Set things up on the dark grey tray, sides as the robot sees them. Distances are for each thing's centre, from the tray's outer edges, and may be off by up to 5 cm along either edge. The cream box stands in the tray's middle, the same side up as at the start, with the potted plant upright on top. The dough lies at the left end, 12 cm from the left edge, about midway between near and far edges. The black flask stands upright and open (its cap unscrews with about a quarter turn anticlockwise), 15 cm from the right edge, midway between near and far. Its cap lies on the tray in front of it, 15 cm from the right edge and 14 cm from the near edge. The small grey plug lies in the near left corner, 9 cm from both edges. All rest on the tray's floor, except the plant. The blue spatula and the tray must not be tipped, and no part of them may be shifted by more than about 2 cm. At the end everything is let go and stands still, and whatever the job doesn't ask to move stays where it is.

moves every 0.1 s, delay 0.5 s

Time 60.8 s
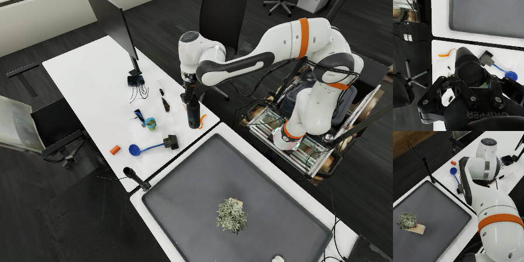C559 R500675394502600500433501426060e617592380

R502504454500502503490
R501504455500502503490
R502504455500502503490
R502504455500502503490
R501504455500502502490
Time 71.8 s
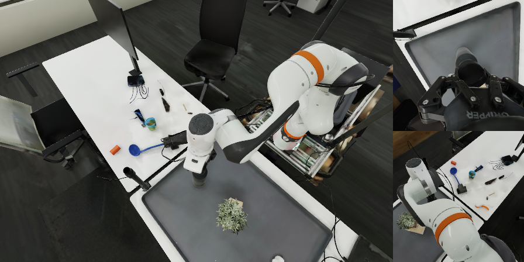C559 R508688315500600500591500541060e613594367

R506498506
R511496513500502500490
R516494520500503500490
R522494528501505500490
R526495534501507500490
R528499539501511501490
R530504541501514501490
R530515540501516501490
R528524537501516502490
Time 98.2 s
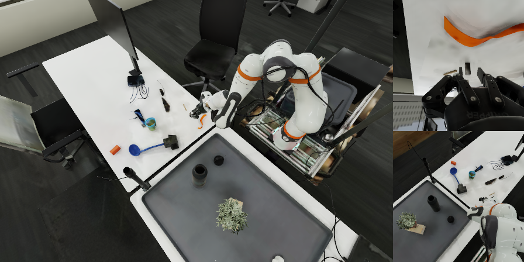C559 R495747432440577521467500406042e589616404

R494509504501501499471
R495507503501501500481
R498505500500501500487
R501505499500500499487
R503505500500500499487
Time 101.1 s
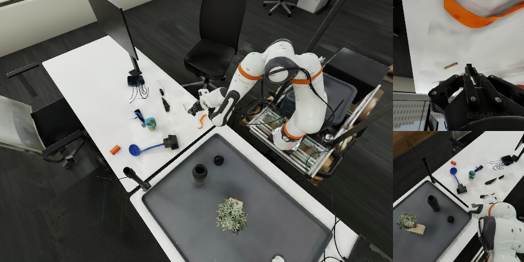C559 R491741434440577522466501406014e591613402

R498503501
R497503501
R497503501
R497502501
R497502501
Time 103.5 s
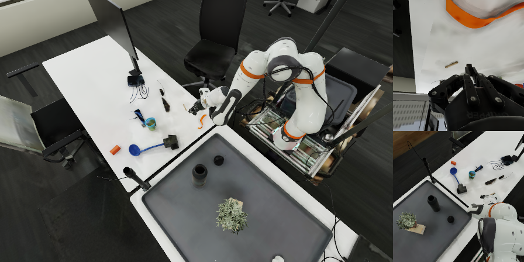C559 R492739433440577522466500406014e594610400

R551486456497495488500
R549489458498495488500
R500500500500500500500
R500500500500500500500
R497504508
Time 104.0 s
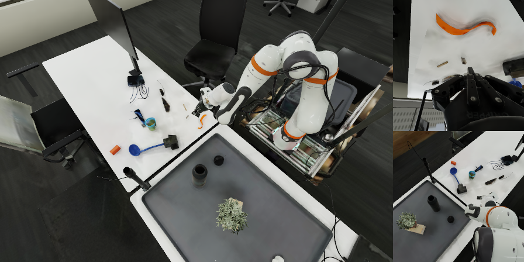C559 R500731420447584514474500403000e602601394

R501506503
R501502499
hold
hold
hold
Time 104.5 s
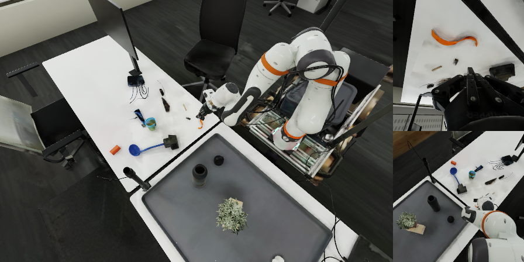C559 R505730414451586512476500403000e608597389

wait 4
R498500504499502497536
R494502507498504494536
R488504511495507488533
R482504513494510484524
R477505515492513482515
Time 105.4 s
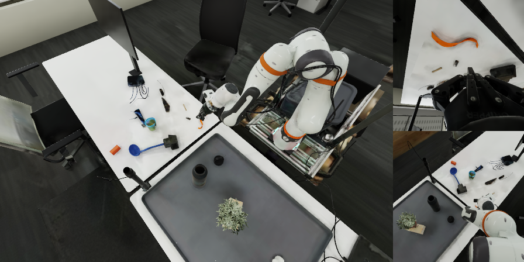C559 R505731413451587511476499403000e607597389

R474506517492515481505
R474510519492516481500
R476512521494515481500
R480513519496512484500
R483512517497511486500
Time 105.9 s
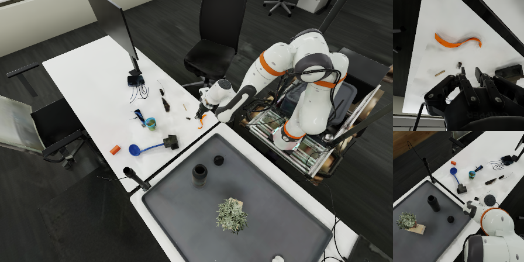C559 R503731417464593509469498405036e605598387

R486511514498510488500
R488509512499509489500
R489507512499508490500
R491506511500507490500
R492506512500507490500
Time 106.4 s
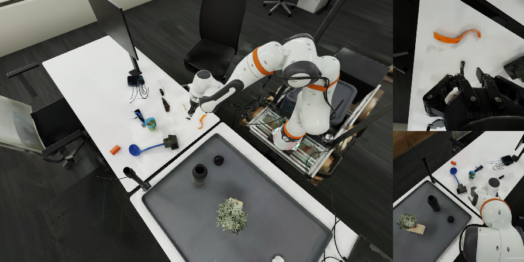C559 R495732422484599503455495411036e598603386

R492506512500507491500
R494505512501507492500
R496505511501505494500
R499504509502504495500
R501503507502504496500
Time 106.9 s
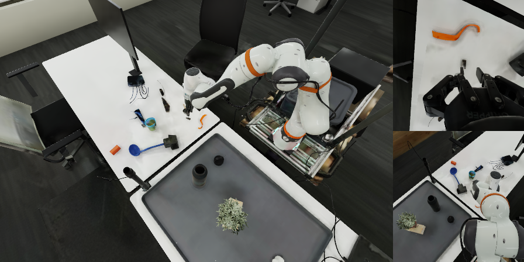C559 R492734424494600499449496414036e592608388

R502502506502504496500
R502502505502503497500
R502502505502502497500
R501502504502501498500
R501501502
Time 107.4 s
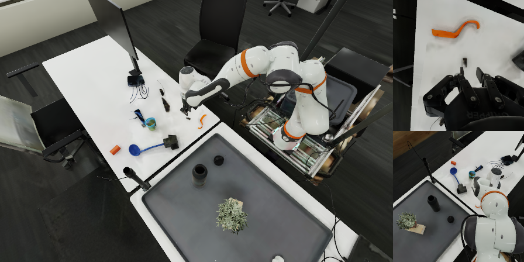C559 R490735425498600498446497416036e588612389

hold
hold
hold
hold
hold
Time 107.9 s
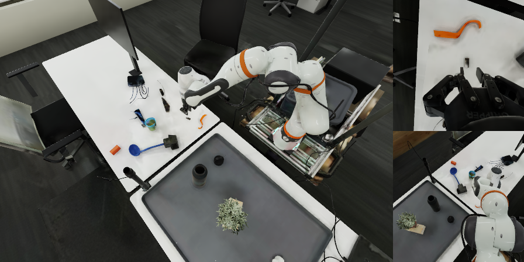C559 R490736427501600499444500417036e588613389

hold
R501505499
R500510498500498501500
R500518498
R499525497500497501500
R498530498500497502500
R497532498500497502500
R497530498500497502500
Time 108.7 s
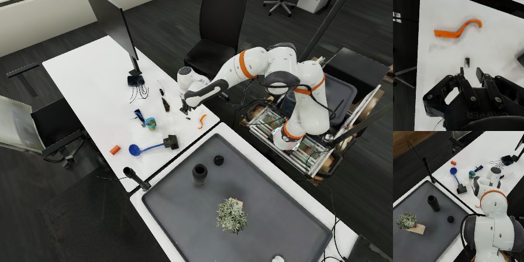C559 R490736427501600500444500417036e587614388

R496528498499497503500
R495523498499498503500
R494519498499498503500
R494513498499498503500
R494509498498498503500
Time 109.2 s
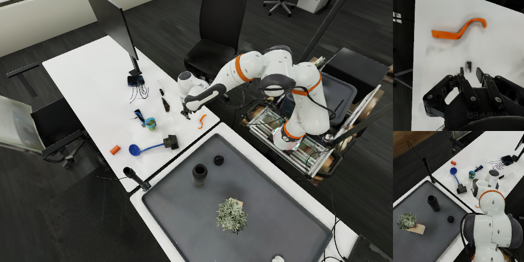C559 R491745427503600501444502417036e584617389

R493507498498498503500
R493506498498498504500
R493506498498498504500
R494506498498498503500
R495505498498498503464
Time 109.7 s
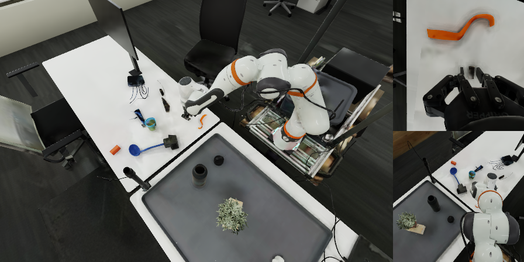C559 R492752427503600502445503417036e582620389

R494504498498498503464
R494503498498498503467
R495504498498498503477
R495504498498498503486
R496504498498499503487
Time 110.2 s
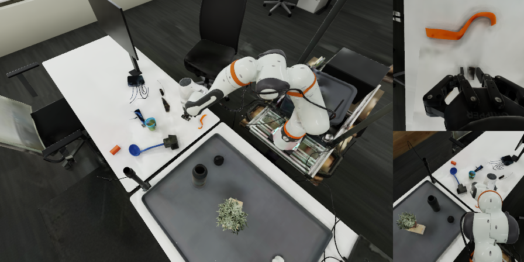C559 R492753427503600502445503417034e581621389

R498504498498500502487
R499504498
R500504498
R500504498
R500504498
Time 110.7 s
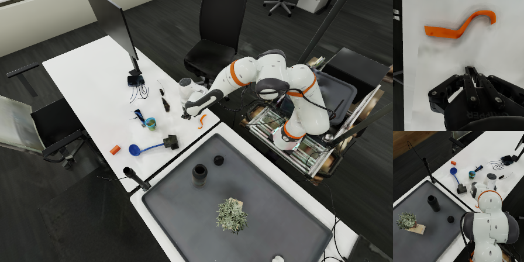C559 R490752427501600501446502416013e581621389

R500504498
R500504498
R500499498
R500495498
R501484498
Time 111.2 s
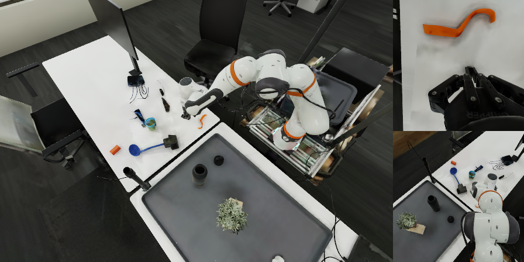C559 R490752427501600501446501416013e581620389

R501473498
R501469498
R503466498
R506472498
R508479498
R509485499
R510489499
R509490500
R507492501
R506495501
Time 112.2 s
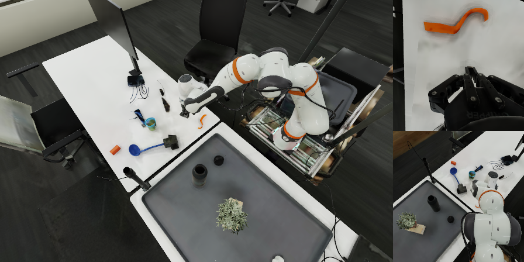C559 R488746426498600500446499416013e583618389

R504498500
R503501500
hold
hold
R498501500
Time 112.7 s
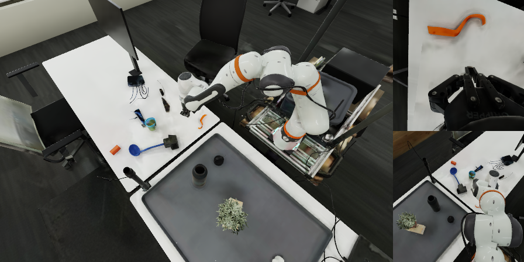C559 R490743426500600499445499416013e584617389

R497500501
R497500501
R497500501
R497500501
R497500501
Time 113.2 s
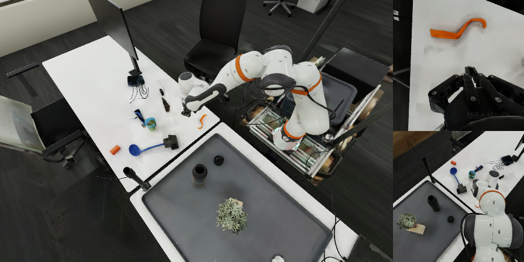C559 R491743426501600500446500416013e585616389

R497500501
R497500501
R498500501
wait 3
R500499499
R500496498
R503491494
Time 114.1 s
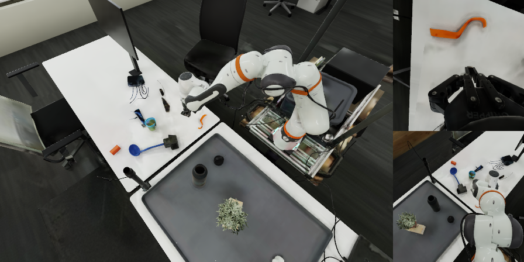C559 R491743426500600500446500416013e585616389

R507486491500501500490
R516481480500504500490
R526479471499506500490
R532480468499506499490
R537482465499506499490
R539484464500506500490
R542486462500506500490
R534490471500504500490
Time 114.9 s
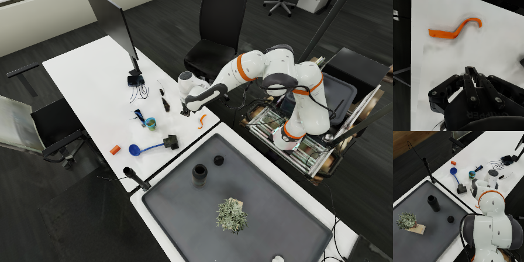C559 R491740423500600501443500418013e587613387

R535490471500505500490
R536490470500505500490
R538490467500506500490
R541490462499506501490
R542490460499505501490
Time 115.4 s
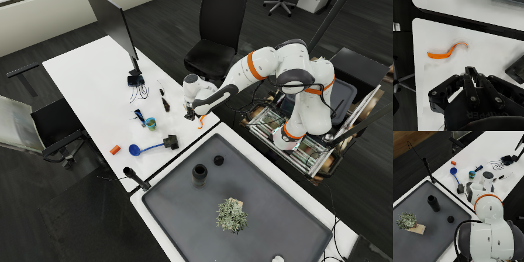C559 R500734410500600501437501422013e595605382

R542490461499505501490
R543490461499505500490
R543490461499505501490
R542491462500504501490
R542492461500503501490
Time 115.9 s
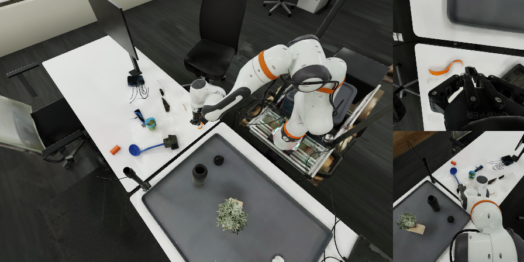C559 R510732398501600501432501427013e604598378

R542492460499503501490
R541492461499503501490
R540493461
R540493462
R540494462
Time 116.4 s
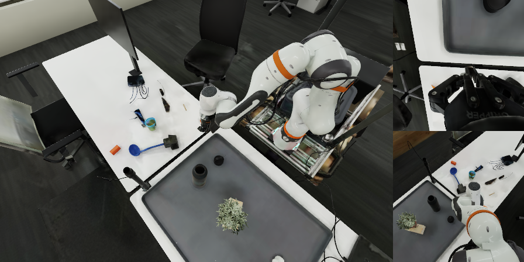C559 R522730384501600501428501431013e615593376

R540494463
R540495463
R539495464
R539496464
R539496464
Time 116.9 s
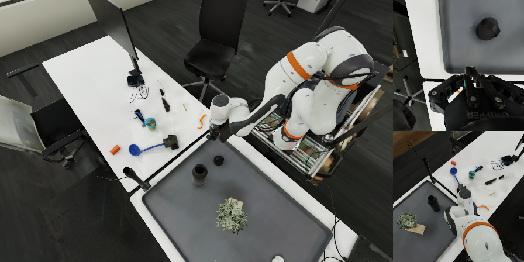C559 R534728369501600501426501432013e625589375

R539497465500499501490
R539497466
R539498466499498501490
R538498466499498501490
R538499466499497501490
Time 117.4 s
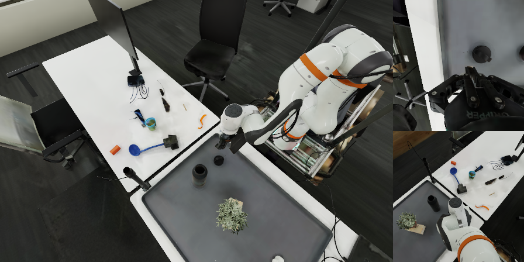C559 R546728355501600501426501432013e633587375

R538499465
R538499464498498500490
R538500464498498500490
R538501464498497500490
R537501465498497500490
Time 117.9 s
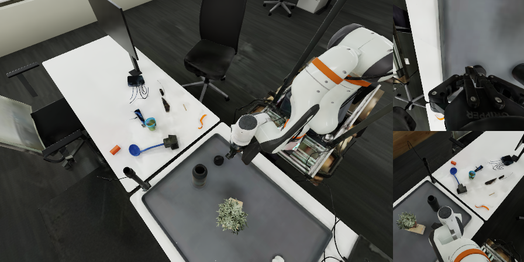C559 R558728341500600502429501430013e640586374

R537502465498497500490
R537502465
R537502466499498500490
R537503466499497500490
R537503466499497500490e504500499
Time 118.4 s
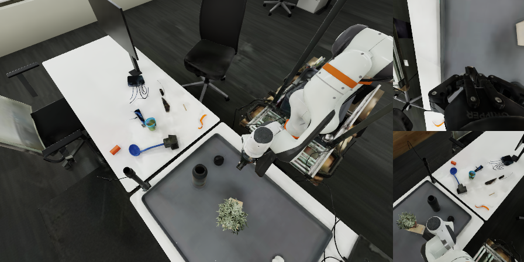C559 R570728327500600502432501427013e645586373

R537504466498497500490e502500498
R537505466498497499490
R536507466499497499490
R535508466
R536509464499498498490
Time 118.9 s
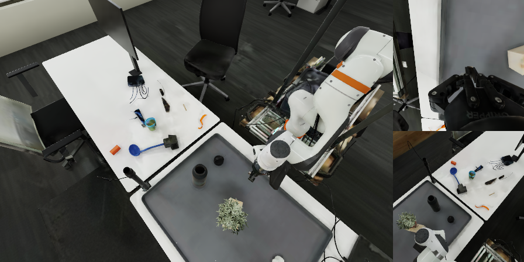C559 R582729313499600502436501423013e647586372

R535509462499498498490
R534509461499498498490
R534509460500498498490
R535509460500498498490
R534509460500497498490
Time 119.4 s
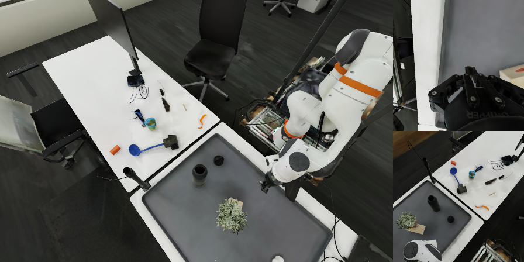C559 R595730301498600501440500420013e648587370

R534510460500497498490
R534510460500498498490
R534511461
R535511460500499497490
R536511460500498497490
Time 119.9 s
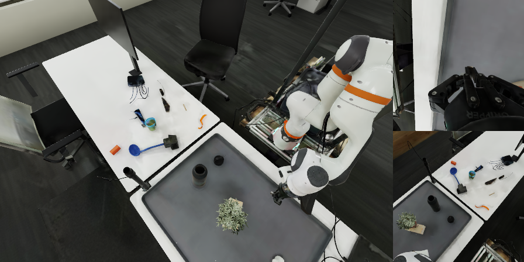C559 R607732288498600500442499418013e646587365

R536511460500498497490
R537512461
R536513462
R534513464
R527511472502500498490
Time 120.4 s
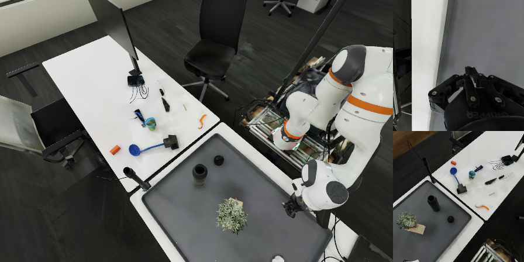C559 R619734275498600500445499417013e641589358

R523511476
R519510481
R516509483
R513508486502499499490
R511507488
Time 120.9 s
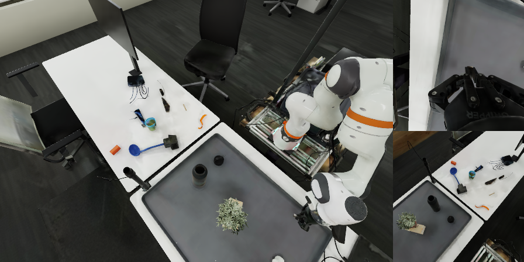C559 R631737263498600498446498416013e636592350

R508506492
R507506493
R506506493
R507506493
R507506493
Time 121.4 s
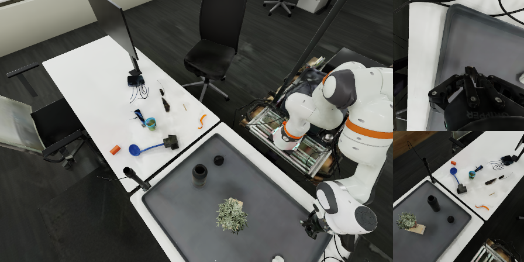C559 R637739257499600498447498415013e633595344

R505505495
R503504497
R501503499
R500503499
R501503499
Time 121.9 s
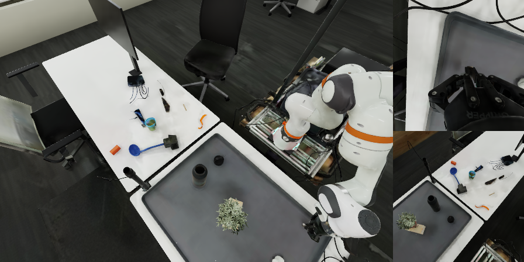C559 R640740254499600498447498415013e633596342

R501502499
hold
hold
hold
R501500500
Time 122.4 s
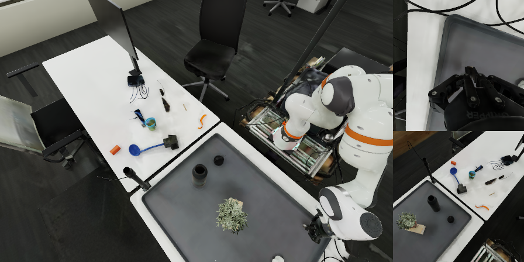C559 R640741254499600500447499415013e632597340

R502501499
R505504496
R508507493
R509511491
R508514491
R505517493
R503518495
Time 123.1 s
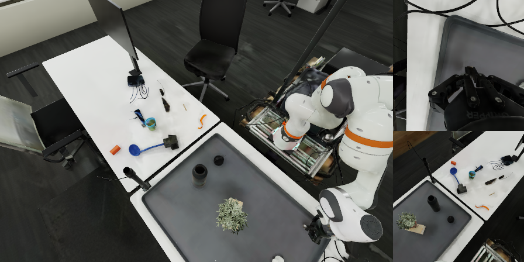C559 R641742253499600500447500415013e632598339

R502516496
R502512496
R502507495
R502503495
R502501495498500499523
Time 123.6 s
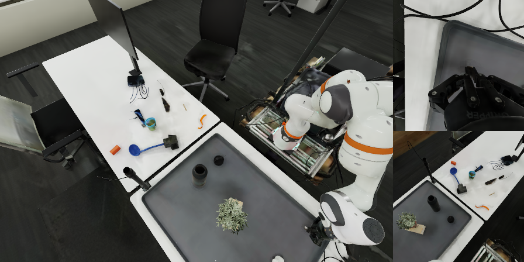C559 R643746252499600502447501415013e631600335

R503500496498500499523
R503500496498500499522
R502501497498500499514
R501501499
hold
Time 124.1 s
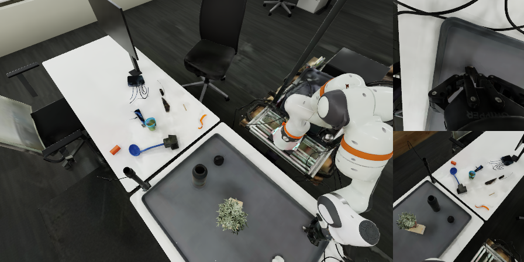C559 R643749252499600502447501415014e630602333

hold
hold
R500500502
R500500502
R500500502
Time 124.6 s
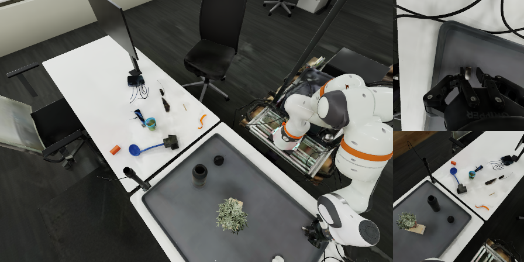C559 R643749250500600500447500415036e630602333

R500500502
R500495502
R500490501
R500477501
R500464501
R500448502
R499438506
R498438508
R498444510
R499458511502498500500
R500471512502498499500
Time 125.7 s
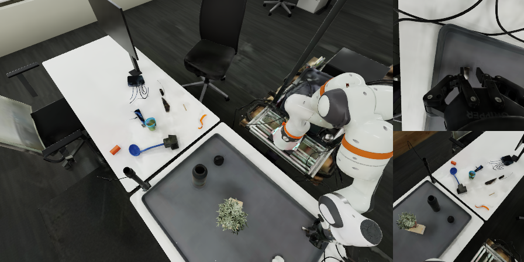C559 R644744249500600499446499416036e631600336

R500483512503498499500
R501491511503498499500
R501494509503498498500
R502495508503498498500
R502495508503498498500
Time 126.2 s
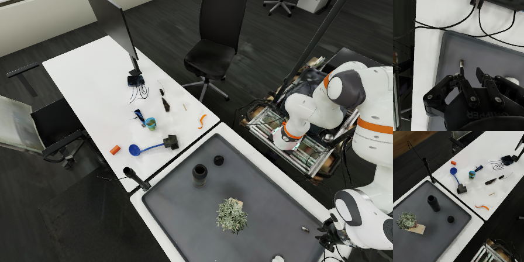C559 R643727248499600498446497416036e637594345

R502494507502498498500
R502494506
R501495504
R500497503
R500499502
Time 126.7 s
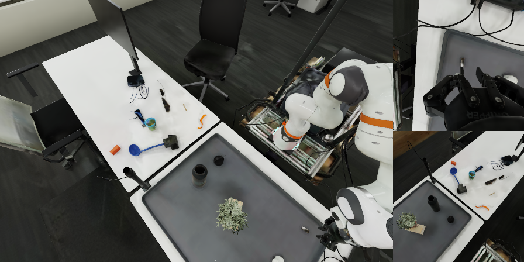C559 R643726249499600499446499416036e638593348

hold
hold
hold
hold
hold
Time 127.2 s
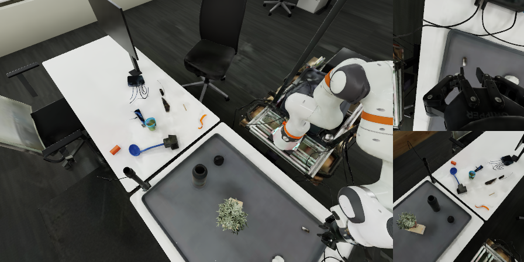C559 R644724251500600500447500415036e639592349

hold
hold
hold
hold
hold
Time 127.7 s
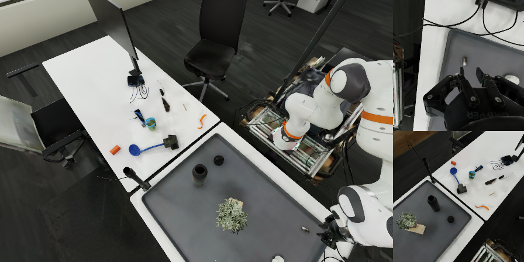C559 R643724251500600500447500415036e639592349

hold
hold
hold
hold
hold
